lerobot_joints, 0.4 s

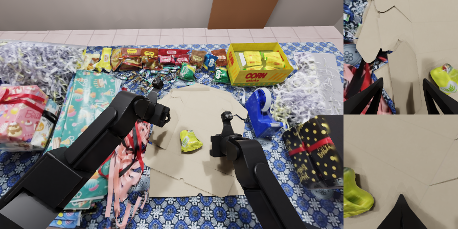R joints 12 11 19 -111 -14 -15 65, 417 -132 22, 47 20 -86, 12 -98 -16, 0. L joints 16 -20 -37 103 39 13 -74, 492 63 75, 26 -42 -87, -49 -83 26, 60. Torso joints 31. Base. Camera 220 24 558, 50 0 -87, 0 -100 0
{"right_j1.pos": 11.7, "right_j2.pos": 11.1, "right_j3.pos": 19.2, "right_j4.pos": -111.4, "right_j5.pos": -14.3, "right_j6.pos": -15.5, "right_j7.pos": 64.7, "right_grip.pos": 0, "left_j1.pos": 15.9, "left_j2.pos": -20.3, "left_j3.pos": -37.4, "left_j4.pos": 103.2, "left_j5.pos": 39.0, "left_j6.pos": 12.8, "left_j7.pos": -74.1, "left_grip.pos": 60, "t1.pos": 31.5, "forward.pos": 0.0, "left.pos": 0.0, "turn_left.pos": 0.0}

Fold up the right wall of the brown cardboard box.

{"right_j1.pos": 11.9, "right_j2.pos": 11.3, "right_j3.pos": 19.2, "right_j4.pos": -110.6, "right_j5.pos": -14.6, "right_j6.pos": -15.4, "right_j7.pos": 65.1, "right_grip.pos": 0, "left_j1.pos": 15.9, "left_j2.pos": -20.3, "left_j3.pos": -37.2, "left_j4.pos": 98.8, "left_j5.pos": 43.2, "left_j6.pos": 7.7, "left_j7.pos": -68.6, "left_grip.pos": 59, "t1.pos": 31.5, "forward.pos": 0.0, "left.pos": 0.0, "turn_left.pos": 0.0}
